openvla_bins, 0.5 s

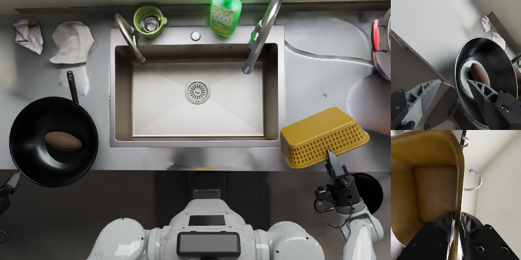R 391 58 830, -36 -93 -2, -16 9 -98, 6. L -597 167 953, 3 -54 84, 70 -59 -40, 56. Camera 1243, -4 -1 -100

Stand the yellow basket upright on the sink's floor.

91 106 129 116 144 97 0 128 128 128 128 128 128 179
